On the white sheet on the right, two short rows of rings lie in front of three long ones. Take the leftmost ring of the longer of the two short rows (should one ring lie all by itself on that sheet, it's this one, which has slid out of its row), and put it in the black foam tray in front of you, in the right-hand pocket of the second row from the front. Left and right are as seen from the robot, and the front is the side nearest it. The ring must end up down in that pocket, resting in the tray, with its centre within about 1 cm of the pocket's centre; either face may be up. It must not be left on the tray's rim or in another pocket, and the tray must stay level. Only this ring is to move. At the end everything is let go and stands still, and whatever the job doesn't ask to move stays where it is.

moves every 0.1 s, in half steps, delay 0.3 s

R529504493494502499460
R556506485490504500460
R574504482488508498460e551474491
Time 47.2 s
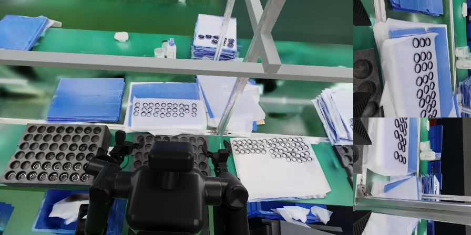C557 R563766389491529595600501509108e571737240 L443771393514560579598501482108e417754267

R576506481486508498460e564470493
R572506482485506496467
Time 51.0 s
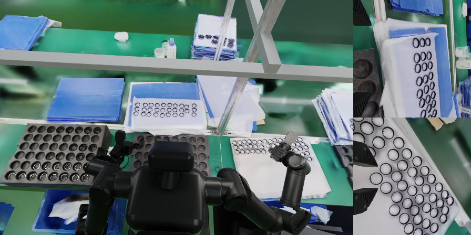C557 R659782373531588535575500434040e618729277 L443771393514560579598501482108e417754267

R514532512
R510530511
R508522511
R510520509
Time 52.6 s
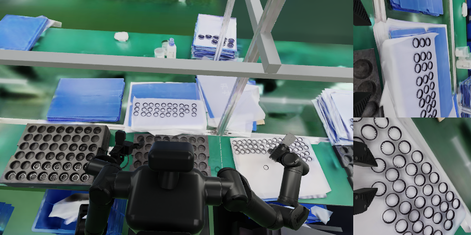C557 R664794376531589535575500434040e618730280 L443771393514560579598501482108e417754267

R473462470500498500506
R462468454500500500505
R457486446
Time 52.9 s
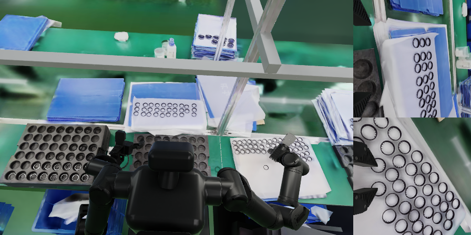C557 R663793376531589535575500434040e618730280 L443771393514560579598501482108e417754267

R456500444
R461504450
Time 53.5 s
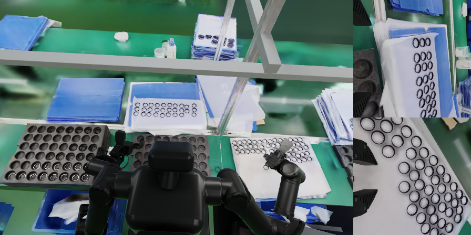C557 R652788364531588535575500434045e610733268 L443771393514560579598501482108e417754267

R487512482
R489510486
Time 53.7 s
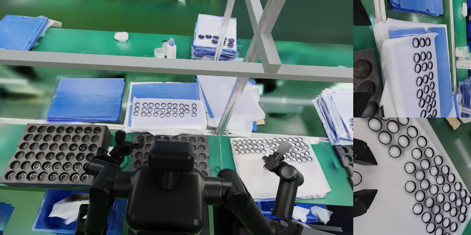C557 R650789361531588535575500434045e608734265 L443771393514560579598501482108e417754267

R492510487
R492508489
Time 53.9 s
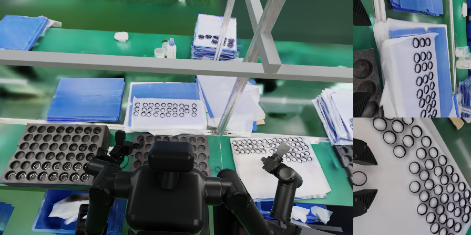C557 R649790360531588535575500434045e607735264 L443771393514560579598501482108e417754267

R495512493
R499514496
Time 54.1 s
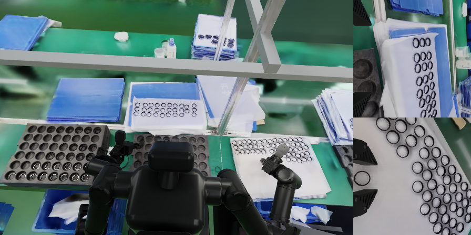C557 R648791359531588535575500434045e605735263 L443771393514560579598501482108e417754267

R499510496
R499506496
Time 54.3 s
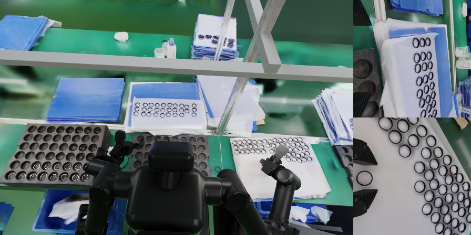C557 R647792358531588535575500434045e605736262 L443771393514560579598501482108e417754267

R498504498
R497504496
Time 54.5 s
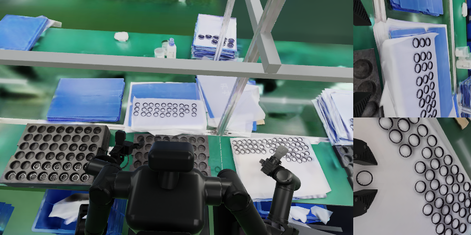C557 R647793358531588535575500434045e604736262 L443771393514560579598501482108e417754267

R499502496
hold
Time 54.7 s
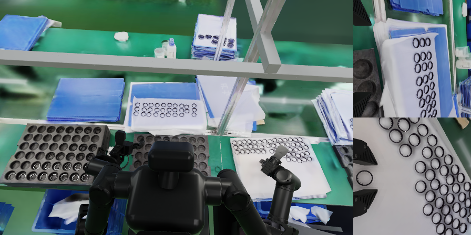C557 R647793358531588535575500434045e604736262 L443771393514560579598501482108e417754267

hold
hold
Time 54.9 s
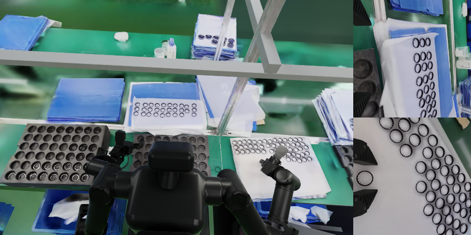C557 R647793358531588535575500434045e604736262 L443771393514560579598501482108e417754267

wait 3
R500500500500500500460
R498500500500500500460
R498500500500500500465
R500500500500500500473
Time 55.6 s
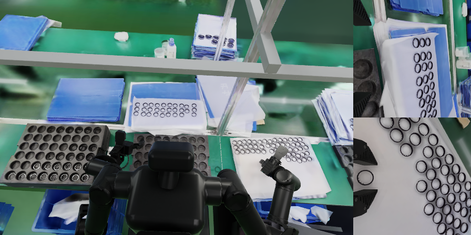C557 R647793357531589535575500434041e604736262 L443771393514560579598501482108e417754267

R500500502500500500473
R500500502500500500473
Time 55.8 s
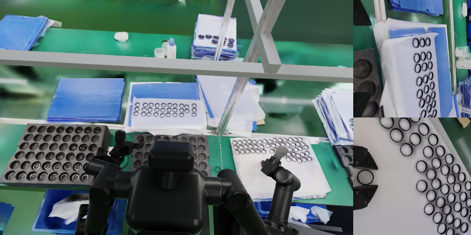C557 R647793357531589535575500434029e604736262 L443771393514560579598501482108e417754267

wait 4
R486476500500496500490
R470452501502492500490
R454450502502486500490
R441464500502484502490
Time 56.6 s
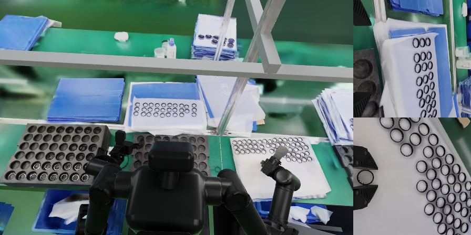C557 R647793357530589535575500434029e604736262 L443771393514560579598501482108e417754267

R437472498500482502490
R433478497500482502490
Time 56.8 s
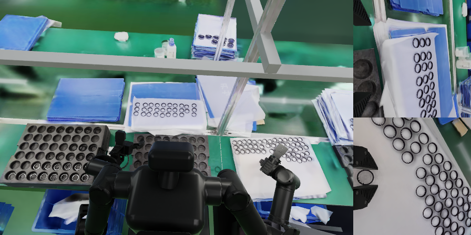C557 R643788358529589537578501437029e605735261 L443771393514560579598501482108e417754267

R431484497500482502490
R429488498502482502490e498484478
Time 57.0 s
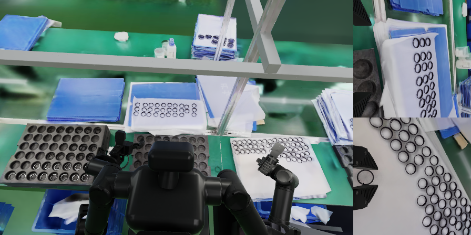C557 R636784358525589539581502442029e605734259 L443771393514560579598501482108e417754267

R426494496500482502490e498482478
R426496494498480502490
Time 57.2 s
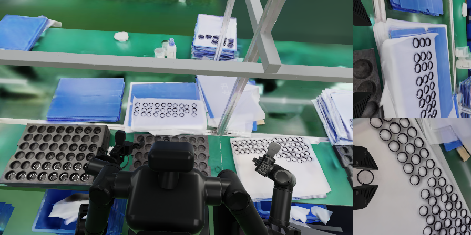C557 R629782358522589541585503447029e604733258 L443771393514560579598501482108e417754267

R425496498500480502490
R425496500500480502490
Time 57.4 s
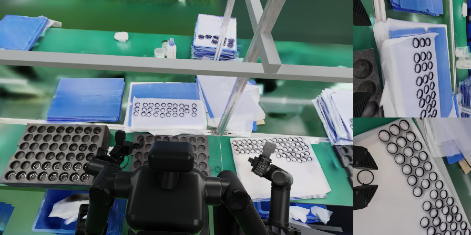C557 R622781358519588543588504452029e604732256 L443771393514560579598501482108e417754267

R423498499501480504490
R424500496501480504490
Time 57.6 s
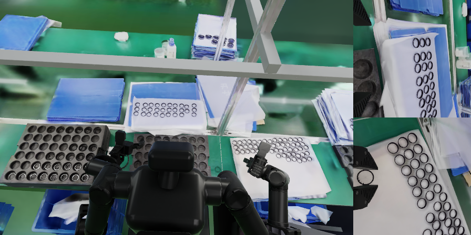C557 R615780358515589544591505458029e604731255 L443771393514560579598501482108e417754267

R424500496501480504490e505488493
R424500494500480502490e511484494
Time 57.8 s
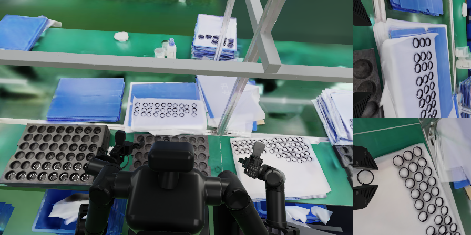C557 R607780358511589545593506465029e603731255 L443771393514560579598501482108e417754267

R426500492498478502490
R423500490498476502490
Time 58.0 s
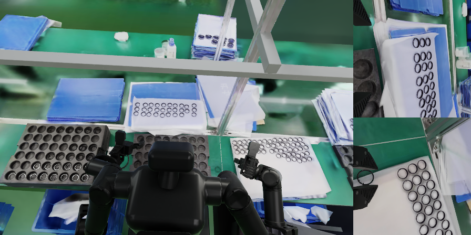C557 R600780358507589546596508471029e603731254 L443771393514560579598501482108e417754267

R423500490498476502490
R423500490498476502490
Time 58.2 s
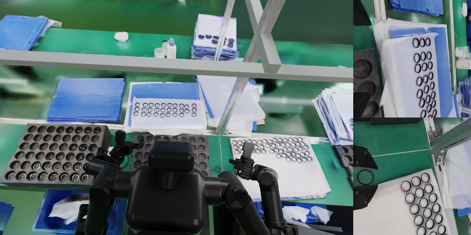C557 R592780358503589546597508478029e604730254 L443771393514560579598501482108e417754267

R425498488498474500490
R424498484498472500490
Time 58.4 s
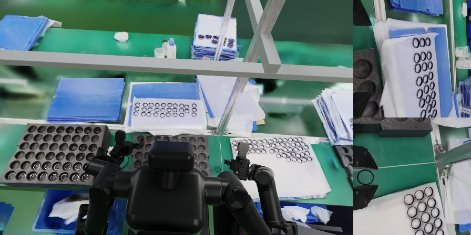C557 R585780357498589546599509486029e605730255 L443771393514560579598501482108e417754267

R426500480498472500490
R427500478498470500490
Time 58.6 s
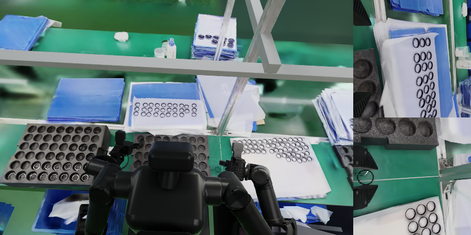C557 R577780356494589545599510494029e606729256 L443771393514560579598501482108e417754267

R431500473498468498490
R437500472497468496490
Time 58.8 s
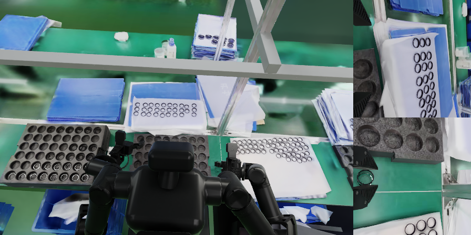C557 R570780354490590543599510504029e608729258 L443771393514560579598501482108e417754267

R458500481497480496490e525488528
R468502481498482498490
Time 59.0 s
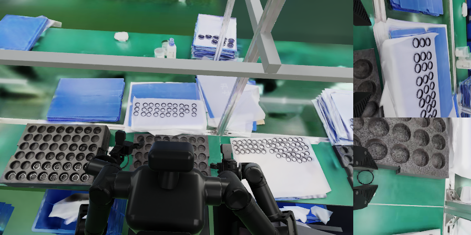C557 R563780351485590541599510514029e610729261 L443771393514560579598501482108e417754267

R470502479498480498490
R470500479499482496490
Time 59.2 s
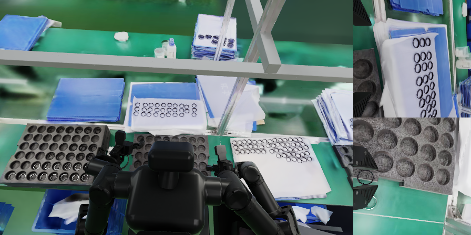C557 R557780349483591538597509523029e612728264 L443771393514560579598501482108e417754267

R475500484499486496490
R480500489500490498490
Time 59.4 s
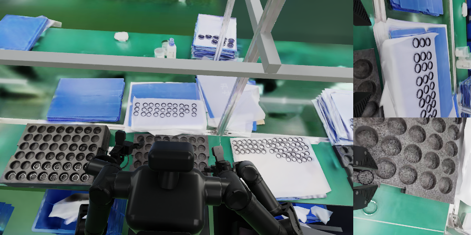C557 R554781347481591536595509529029e614727266 L443771393514560579598501482108e417754267

R486500490500490500490
R488500490500490500490
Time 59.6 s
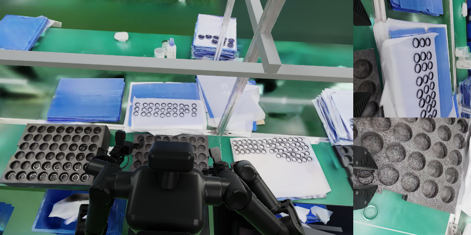C557 R552781345480592535594507534029e616727268 L443771393514560579598501482108e417754267

R490500489500492498490
R490500489500492498490
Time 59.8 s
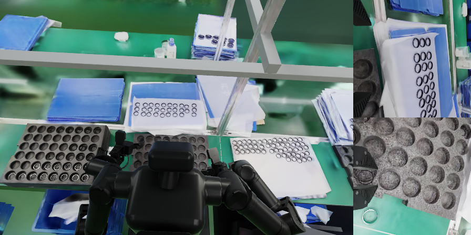C557 R550781344479592534592507537029e616727269 L443771393514560579598501482108e417754267

R488498490500492498490
R490498491500492498490
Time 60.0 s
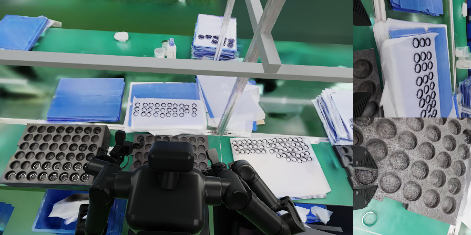C557 R549781343479592533591507540029e617726270 L443771393514560579598501482108e417754267

R493498495
hold
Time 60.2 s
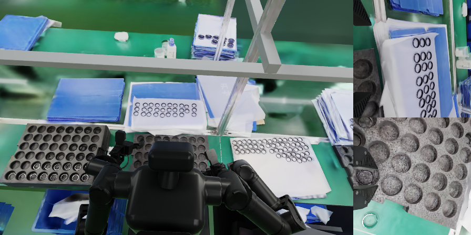C557 R548781342479592532590506542029e617726271 L443771393514560579598501482108e417754267

hold
hold
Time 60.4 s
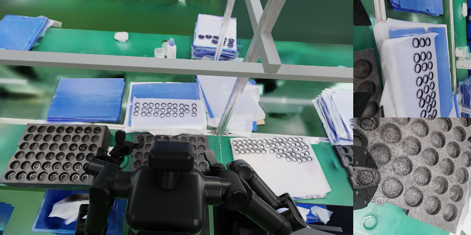C557 R547781341478593531589506544029e618726272 L443771393514560579598501482108e417754267

hold
R498510502
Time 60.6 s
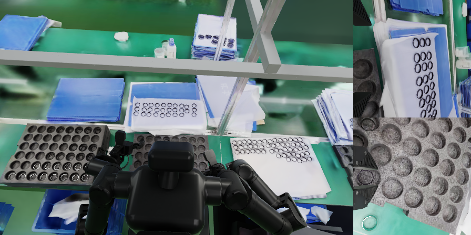C557 R547781341478593531589506545029e618726272 L443771393514560579598501482108e417754267

R497518505
R494520503
R496514503
R496512501
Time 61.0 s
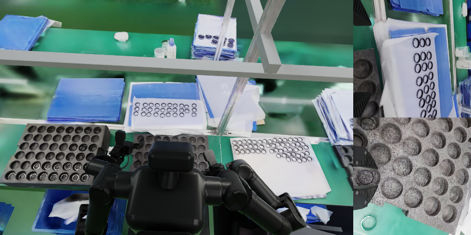C557 R547782341479592531589505545029e618726272 L443771393514560579598501482108e417754267

R498514502e502496498
R498516500e504494497
